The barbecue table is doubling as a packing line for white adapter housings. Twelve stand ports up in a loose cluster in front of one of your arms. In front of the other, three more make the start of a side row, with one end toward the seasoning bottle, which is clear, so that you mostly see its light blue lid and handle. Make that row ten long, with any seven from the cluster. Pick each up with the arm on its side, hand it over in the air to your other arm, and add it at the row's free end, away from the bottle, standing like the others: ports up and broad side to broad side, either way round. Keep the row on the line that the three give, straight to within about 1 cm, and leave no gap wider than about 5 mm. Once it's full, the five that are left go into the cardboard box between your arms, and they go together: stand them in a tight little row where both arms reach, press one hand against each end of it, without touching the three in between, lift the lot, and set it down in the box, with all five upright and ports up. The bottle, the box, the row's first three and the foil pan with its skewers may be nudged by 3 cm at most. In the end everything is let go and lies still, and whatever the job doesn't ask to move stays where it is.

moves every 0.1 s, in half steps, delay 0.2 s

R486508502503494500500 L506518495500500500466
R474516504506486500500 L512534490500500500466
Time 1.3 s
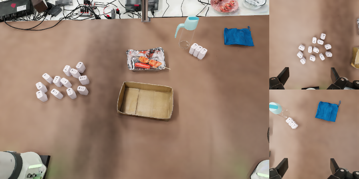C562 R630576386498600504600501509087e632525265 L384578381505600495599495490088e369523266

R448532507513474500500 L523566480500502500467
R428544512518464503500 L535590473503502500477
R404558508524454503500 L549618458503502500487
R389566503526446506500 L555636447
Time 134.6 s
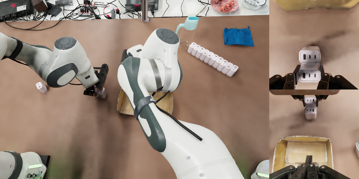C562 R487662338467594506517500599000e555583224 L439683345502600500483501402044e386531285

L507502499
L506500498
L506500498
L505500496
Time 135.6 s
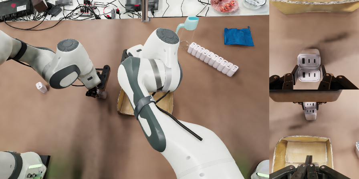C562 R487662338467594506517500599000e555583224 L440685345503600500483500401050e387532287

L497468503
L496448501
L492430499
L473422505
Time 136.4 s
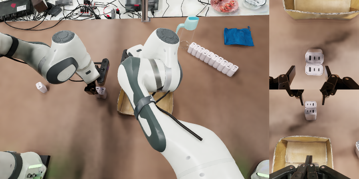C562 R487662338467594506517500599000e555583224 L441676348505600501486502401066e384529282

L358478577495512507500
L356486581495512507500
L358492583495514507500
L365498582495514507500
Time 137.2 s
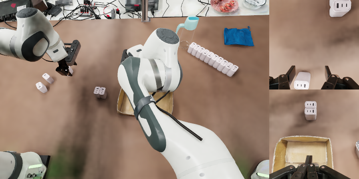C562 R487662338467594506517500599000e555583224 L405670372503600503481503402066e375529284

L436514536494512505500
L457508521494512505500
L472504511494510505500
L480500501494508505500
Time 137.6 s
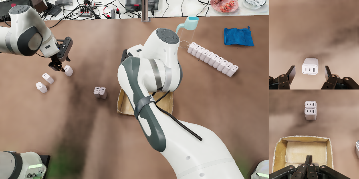C562 R487662338467594506517500599000e555583224 L394673380502600503479503402066e373531290

L483496496494508505500
L482496494494508505500
L482496494494508505500
L483496496497506505500
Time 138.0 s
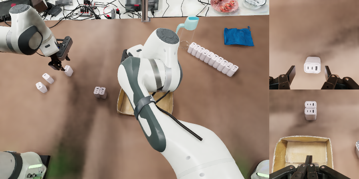C562 R487662338467594506517500599000e555583224 L393674382502600503478503402066e373532291

L487496498498504504500
L495498497
hold
hold
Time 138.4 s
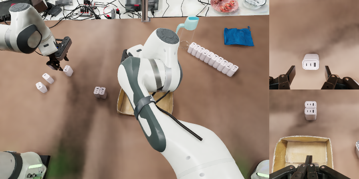C562 R487662338467594506517500599000e555583224 L391673381500600500475500403066e372532291

L503498497
hold
hold
hold
hold
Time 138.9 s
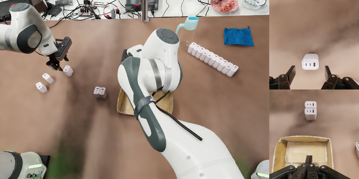C562 R487662338467594506517500599000e555583224 L391673381499600500475500403066e372532291

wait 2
L500512500
L502526499
L503546500
L503566500
L504572505
L505570509
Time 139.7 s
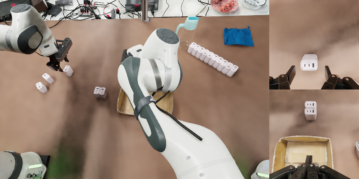C562 R487662338467594506517500599000e555583224 L391675380499600499474499403066e373533292

L505552512
L506534513
L506518516504496499500
L506512516504496499500
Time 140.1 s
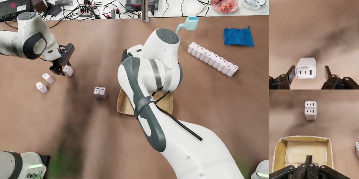C562 R487662338467594506517500599000e555583224 L391683379499600498474498404066e373536297

L506510513
L505510509
L502508506
L501504502
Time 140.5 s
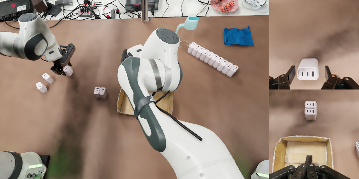C562 R487662338467594506517500599000e555583224 L391684381499600500475499403066e373537298

L500500500500500500460
L500498500500500500460
L499498498500500500460
L499498498500500500460
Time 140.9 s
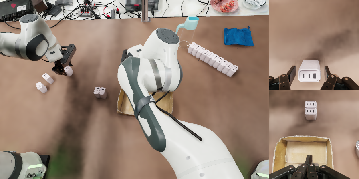C562 R487662338467594506517500599000e555583224 L392685381499600500475500403059e373537299

L499498498500500500460
L499498498500500500460
L499482498500500500460
L499466498
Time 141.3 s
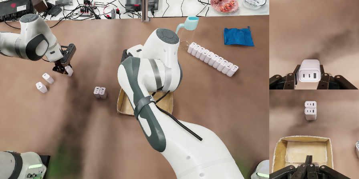C562 R487662338467594506517500599000e555583224 L392685381499600500475500403044e373537299

L502444496
L502426490
L521422466
L541428444496498498490
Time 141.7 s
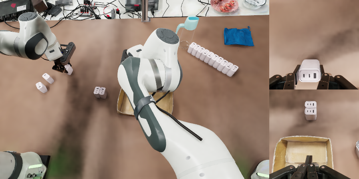C562 R487662338467594506517500599000e555583224 L392682383499600502475501403044e373536298

L572448412496494498490
L592470386494492500490
L606488369494492500490
L611500365494492500490
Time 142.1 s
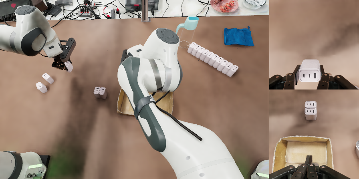C562 R487662338467594506517500599000e555583224 L398674379499600503476502403044e374532291

L603508372497492500490
L597514380499492498490
L580520397502492499490
L569522412502492499490
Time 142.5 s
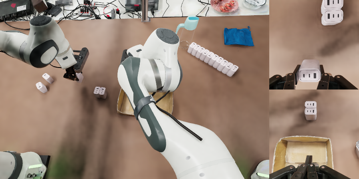C562 R487662338467594506517500599000e555583224 L416675362499600500480499402044e379530285

L548520433
L535518449
L518512469
L506508482
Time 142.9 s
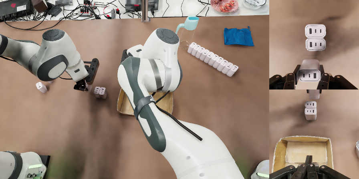C562 R487662338467594506517500599000e555583224 L428679350499600500483500402044e382529282

L501504489
L498502491
L499502493
L499502493
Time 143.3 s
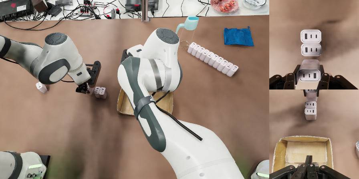C562 R487662338467594506517500599000e555583224 L429680348499600500483500401044e383529282

L499502493
L499500493
L499500496
hold
hold
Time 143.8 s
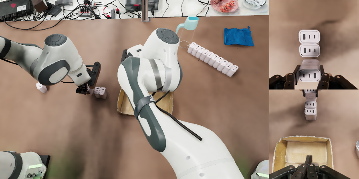C562 R487662338467594506517500599000e555583224 L429680347499600500483500401044e383529282

L497496503
L498496501
hold
hold
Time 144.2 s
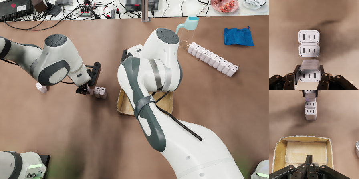C562 R487662338467594506517500599000e555583224 L429681346500600500484500401044e383529282

hold
L509506498
L520516496
L529526494
L536534493
L530532495
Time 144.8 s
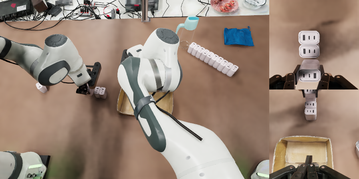C562 R487662338467594506517500599000e555583224 L430680346500600500483500401044e383529282

L524528500
L518522506
L515518508
L514516507
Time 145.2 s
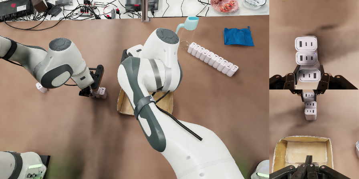C562 R487662338467594506517500599000e555583224 L432683345500600501483501401044e384530284

L511516506
L511514506
L511514506
L511514506498502501522
L511514506498502501522
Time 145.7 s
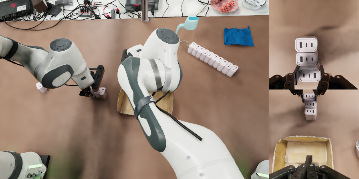C562 R487662338467594506517500599000e555583224 L433684345500600501483501401044e384531285

L511512506498502501522
L505510506498500501516
L501488504498500501507
L497466503
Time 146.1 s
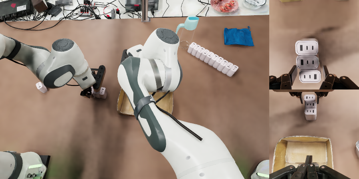C562 R487662338467594506517500599000e555583224 L434685345500600500483500402058e385531286

L496442498
L492422494
L465414496
L442412500
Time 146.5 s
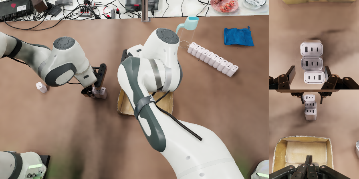C562 R487662338467594506517500599000e555583224 L435684347500600501483501401066e385532286

L400430509498486501500
L368448516497470500500
L344466518496452501500
L334478519496442501500
